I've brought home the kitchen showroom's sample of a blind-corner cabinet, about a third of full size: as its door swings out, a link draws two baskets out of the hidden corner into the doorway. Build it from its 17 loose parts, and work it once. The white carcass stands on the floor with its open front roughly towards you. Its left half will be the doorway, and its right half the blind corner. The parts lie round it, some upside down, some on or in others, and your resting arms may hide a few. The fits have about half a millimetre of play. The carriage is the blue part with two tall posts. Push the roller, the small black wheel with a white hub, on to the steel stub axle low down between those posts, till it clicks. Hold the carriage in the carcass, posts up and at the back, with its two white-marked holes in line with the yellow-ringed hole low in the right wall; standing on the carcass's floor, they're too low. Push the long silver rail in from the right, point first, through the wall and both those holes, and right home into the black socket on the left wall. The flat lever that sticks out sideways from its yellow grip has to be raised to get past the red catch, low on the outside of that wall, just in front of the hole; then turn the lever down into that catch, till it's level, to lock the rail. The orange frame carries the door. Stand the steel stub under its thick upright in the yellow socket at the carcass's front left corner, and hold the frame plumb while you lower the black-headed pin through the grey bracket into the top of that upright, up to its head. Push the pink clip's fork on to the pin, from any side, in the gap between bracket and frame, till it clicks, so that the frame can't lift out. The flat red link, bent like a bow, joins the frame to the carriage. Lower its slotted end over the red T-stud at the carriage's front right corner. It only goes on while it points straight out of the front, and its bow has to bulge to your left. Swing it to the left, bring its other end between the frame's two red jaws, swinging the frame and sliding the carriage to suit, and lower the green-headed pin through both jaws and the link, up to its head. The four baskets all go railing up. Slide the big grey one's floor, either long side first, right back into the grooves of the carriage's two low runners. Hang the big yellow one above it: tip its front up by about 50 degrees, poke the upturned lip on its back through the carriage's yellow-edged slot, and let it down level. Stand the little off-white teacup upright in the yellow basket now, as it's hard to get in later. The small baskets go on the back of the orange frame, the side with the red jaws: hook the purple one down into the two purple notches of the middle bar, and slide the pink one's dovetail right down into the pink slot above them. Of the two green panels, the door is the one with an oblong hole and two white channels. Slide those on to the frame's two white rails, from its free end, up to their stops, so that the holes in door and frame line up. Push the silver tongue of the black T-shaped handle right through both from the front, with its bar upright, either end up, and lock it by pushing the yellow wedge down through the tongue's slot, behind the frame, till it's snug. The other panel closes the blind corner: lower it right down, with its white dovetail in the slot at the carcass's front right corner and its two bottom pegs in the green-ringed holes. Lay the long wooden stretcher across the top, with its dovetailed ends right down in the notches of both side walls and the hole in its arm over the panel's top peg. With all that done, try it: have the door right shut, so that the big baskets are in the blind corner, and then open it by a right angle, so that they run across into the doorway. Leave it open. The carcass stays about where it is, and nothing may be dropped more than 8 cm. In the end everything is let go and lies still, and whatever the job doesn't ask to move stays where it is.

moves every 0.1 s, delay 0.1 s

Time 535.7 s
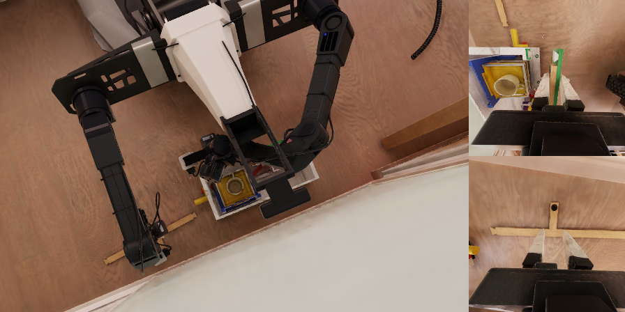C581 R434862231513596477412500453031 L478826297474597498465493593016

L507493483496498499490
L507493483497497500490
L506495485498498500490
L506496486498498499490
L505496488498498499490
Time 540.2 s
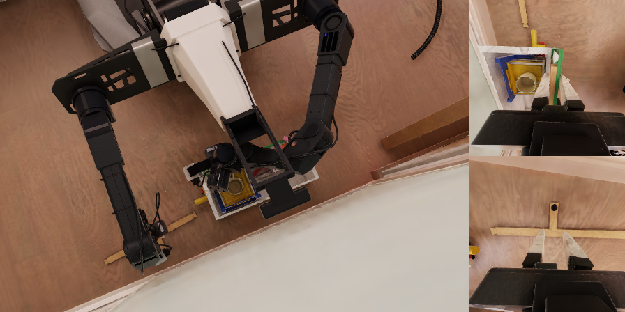C581 R434862231513596477412500453031 L482825287477597489463502593016

L501493498
L501493498
L501494498
L501494498
L500494498
L500494498
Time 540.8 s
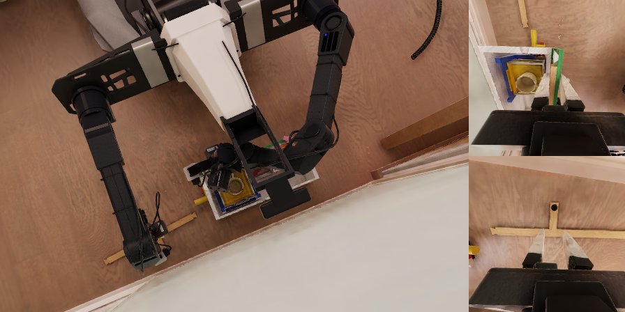C581 R434862231513596477412500453031 L482825287477597489463501593016

L499497499499499498490
L498500499499497496490
L499503499499498497490
L501505498
L500502498
L501503498
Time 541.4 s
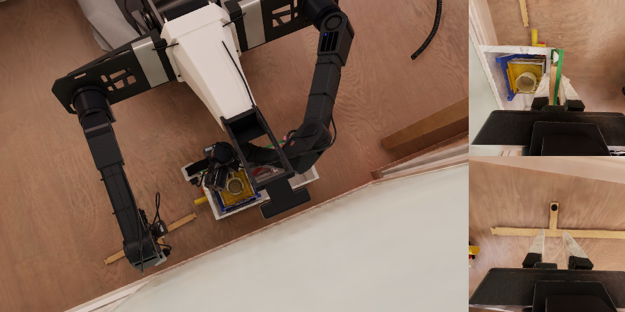C581 R434862231513596477412500453031 L482825287479597488462503592016

L501504498
L501507498
L500500500
L500500500
hold
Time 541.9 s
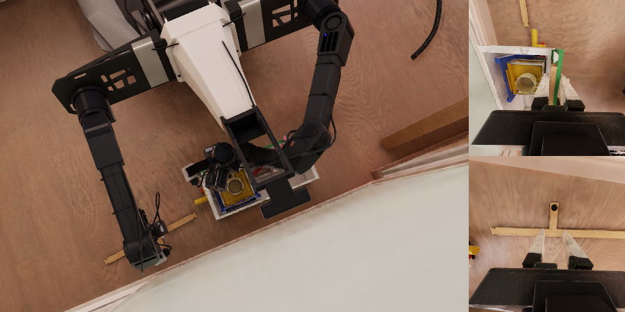C581 R434862231513596477412500453031 L482826287479597488462503592016

hold
L498498502500501500490
L496498504
L495498505501501500490
L497499506
L499500506
L501501506
L502502506
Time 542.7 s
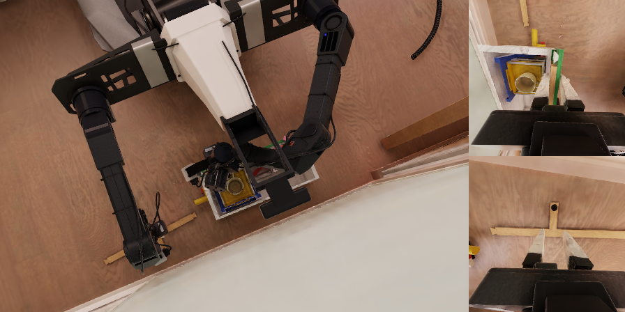C581 R434862231513596477412500453031 L482825287479597488461503592016

L503502504
L503502503
L501501503
L501502503
L499501502
L498501502
L497500503
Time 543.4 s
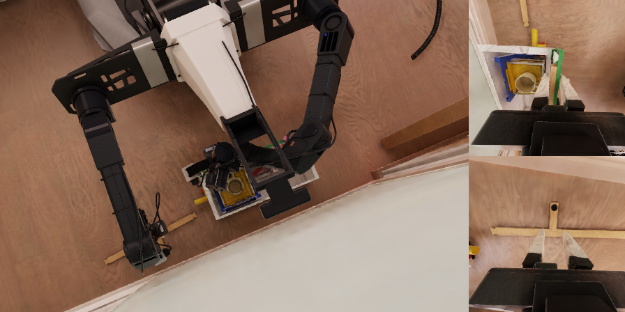C581 R434862231513596477412500453031 L482825287479597488461503592016

L495500503
L495500505
L496500507
L499502506
L502504504
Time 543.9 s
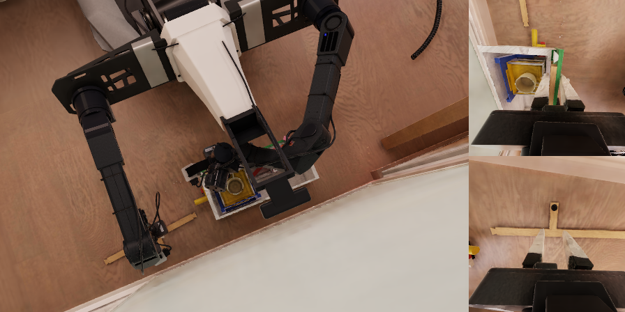C581 R434862231513596477412500453031 L482826287479597488461503592016

L502504504
L500505504
L499507504
L499509504
L499510504
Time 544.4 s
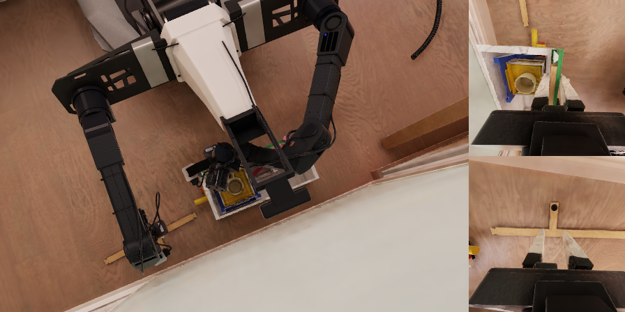C581 R434862231513596477412500453031 L482826287479597488461503592016

L499508504
L500500500500500500490
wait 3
L500502500
L500504500
L499506501501501500490
L499508502
L500500500
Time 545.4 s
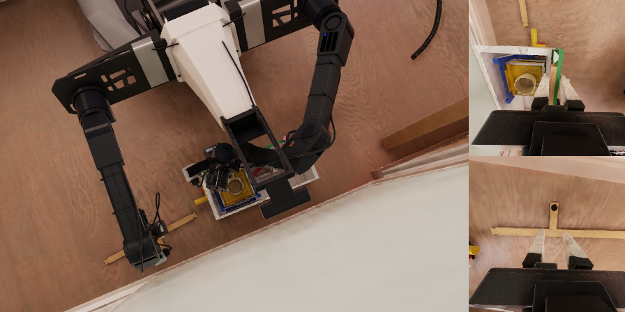C581 R434862231513596477412500453031 L482827287479597488462503592016

hold
L500500501
hold
L499496501
L498492501499500501490
L498490501
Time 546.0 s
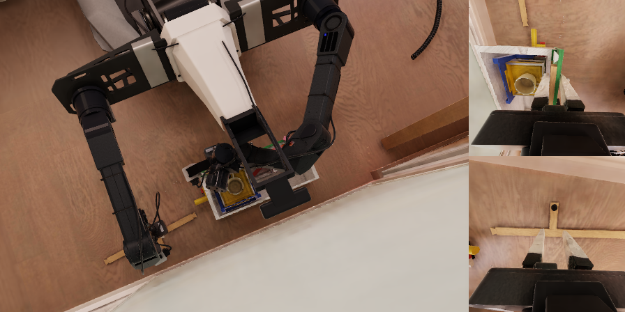C581 R434862231513596477412500453031 L482827287479597489462502592016

L501491501
L501492500
L500494500
L500495500
L500495500
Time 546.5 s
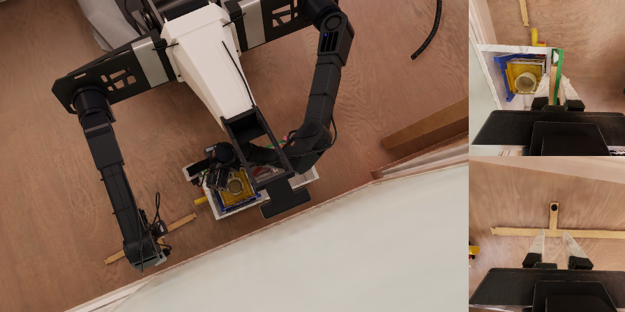C581 R434862231513596477412500453031 L482826287479597488461503592016

L500495500
L500495500
L500496500
L500498500
hold
hold
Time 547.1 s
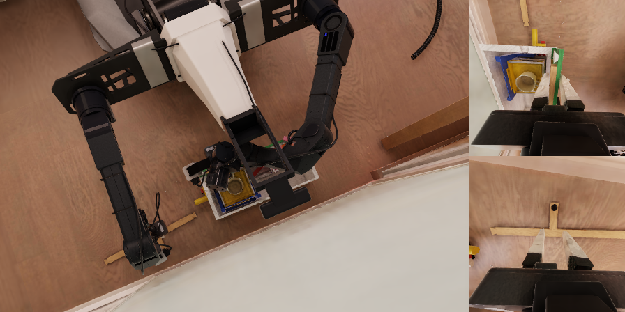C581 R434862231513596477412500453031 L482825287479597488461503592016

hold
L498500500501500500490
L498500500
L498500500
L498501500
L498501500
L498501501
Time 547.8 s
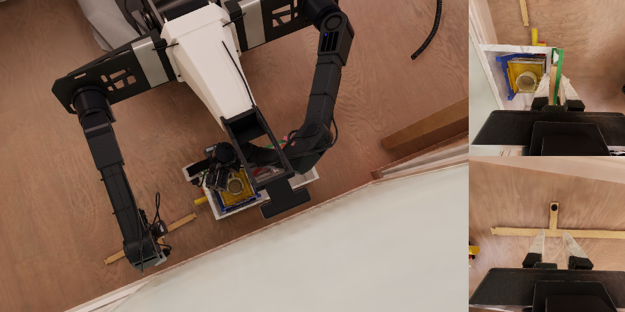C581 R434862231513596477412500453031 L482824287479597489462502592016

L498501500
L498501501
L498501501
L498501501
L498501501
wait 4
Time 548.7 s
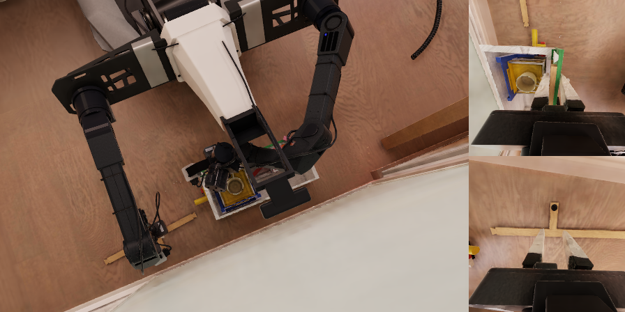C581 R434862231513596477412500453031 L482824287479597489461502592016

L499501501
L497501501
L497501501
L498500501
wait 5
L501500501
L503501501
L503503502
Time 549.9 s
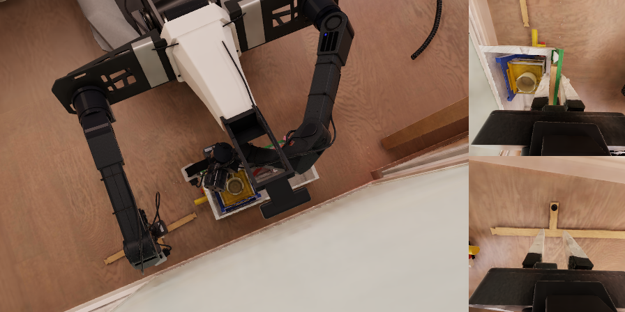C581 R434862231513596477412500453031 L482825287479597488461503592016

L503506502
L503507501
L502506501
L501507501
L501509501
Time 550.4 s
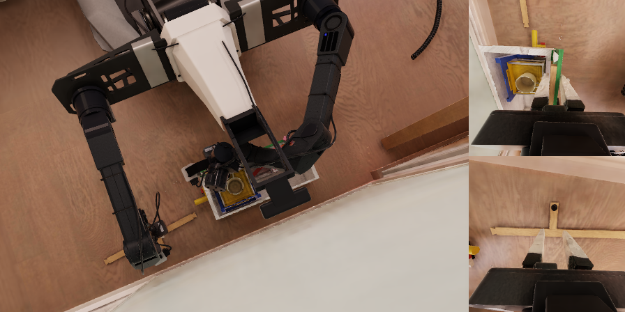C581 R434862231513596477412500453031 L481825287478597488461502592016

L501510502
L501511502
L500500500
L500500500
L500501502
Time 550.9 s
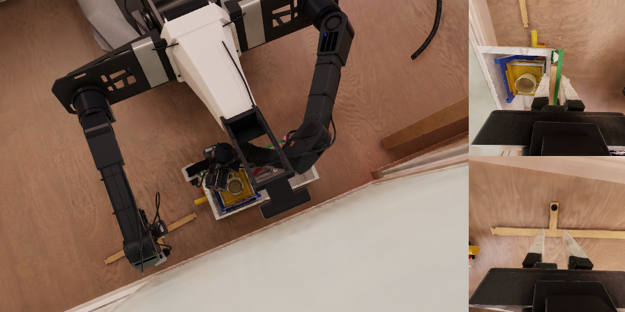C581 R434862231513596477412500453031 L481826287478597488461502592016

L501503502
L502503502
L504503503
L506502504501499499490
L505502505
L505502504
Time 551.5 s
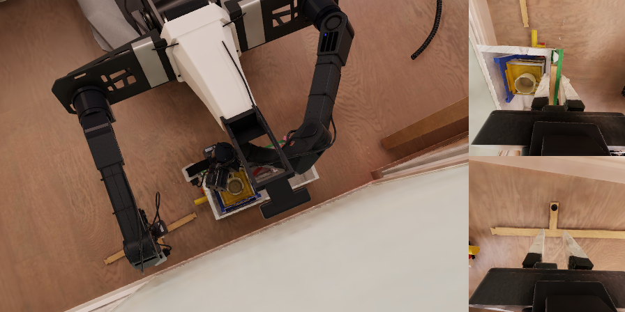C581 R434862231513596477412500453031 L482826287478597488460502592016

L506503504
L507503505
L507503503
L507503502
L505503502501502498490
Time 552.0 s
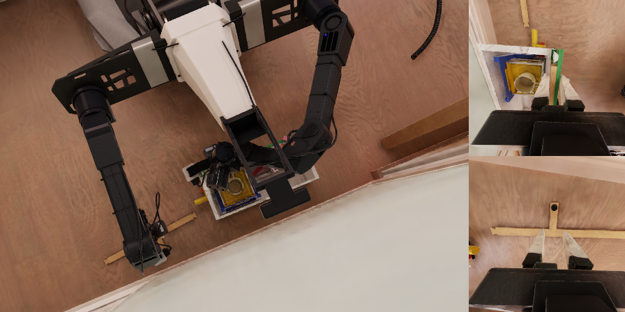C581 R434862231513596477412500453031 L482825287477597488459502591016

L504503502501502498490
L503503501
L502503501
L500502502
L500501502
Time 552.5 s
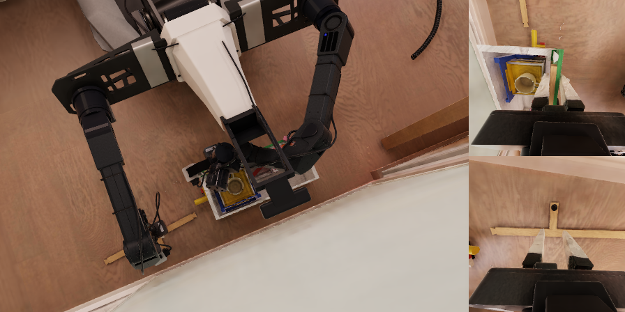C581 R434862231513596477412500453031 L482826287478597488460502592016

L501502504
L502503506
L504504504
L506505503
L507506503
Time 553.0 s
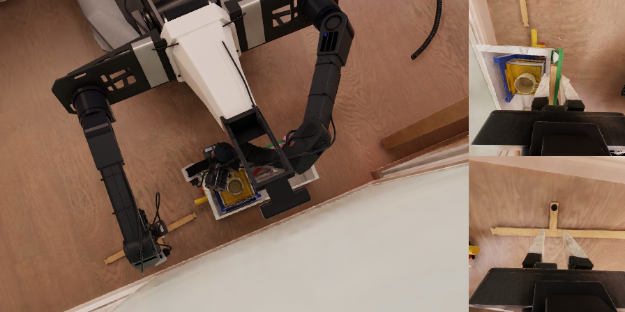C581 R434862231513596477412500453031 L481826287478597488460502592016

L505507503
L503508503
L503508503
L503511503
L503513503
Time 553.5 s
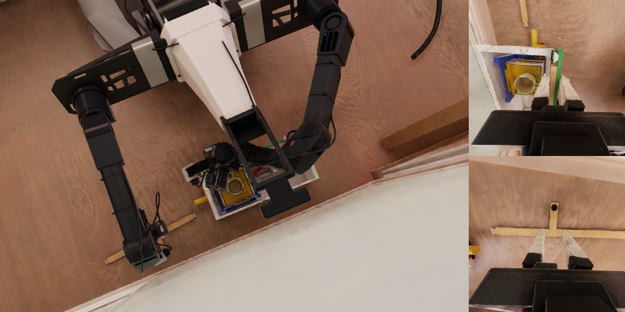C581 R434862231513596477412500453031 L482826287478597488460502592016

L500500500500500500490
L500500500
hold
L501504501
L501506501
L501509500501501499490
L501511500
L500500500
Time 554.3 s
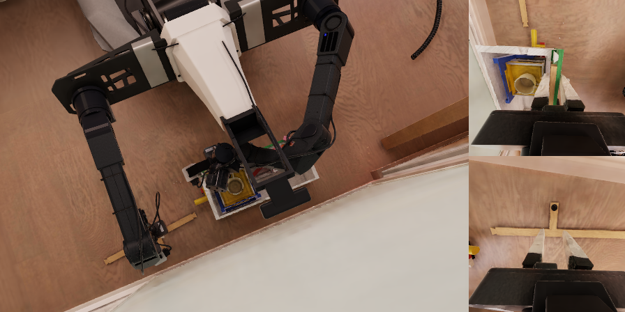C581 R434862231513596477412500453031 L482826287478597489461502592016

L500500500
L500501501
L501503502
L500498502
L499493502500501500490
L500494502
L500495502
